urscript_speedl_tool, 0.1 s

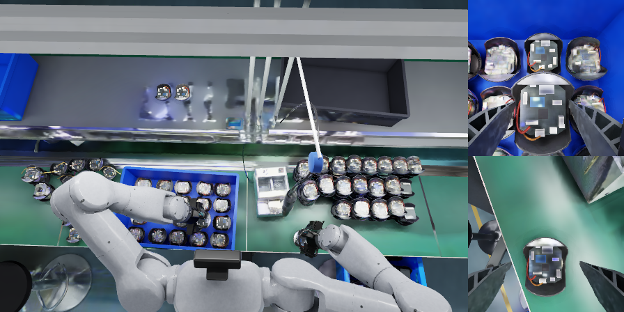R 277 1189 75, -25 96 10, 38 0 92, 79. L -150 1176 150, 36 93 -2, -6 0 -100, 64. Camera 1254, -1 94 35, 100 1 0

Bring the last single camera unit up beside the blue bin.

speedl(in_tool([0.000, 0.000, 0.000, 0.00, 0.00, 0.00]), a=5) # right
rq_move(7) # right
speedl(in_tool([-0.021, 0.000, 0.007, 0.00, 0.00, 0.00]), a=5) # left
rq_move(100) # left
